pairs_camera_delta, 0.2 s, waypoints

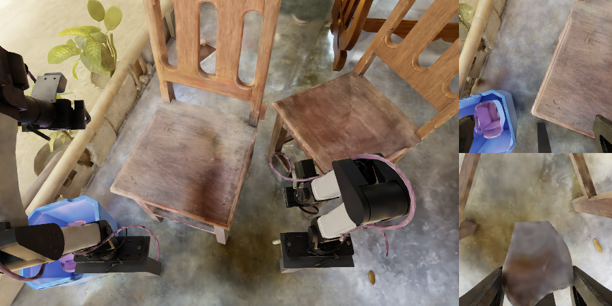R 236 160 961, -2 23 97, 100 -8 4, 48. L -406 -85 674, -2 -1 100, 100 -4 1, 90. Camera 1367, 0 -47 -88

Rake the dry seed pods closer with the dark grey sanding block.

R: position x=-10 y=+19 z=+26 rotation rx=-3.5 ry=-0.2 rz=-1.8 grip=-43 | L: position x=+0 y=+0 z=+0
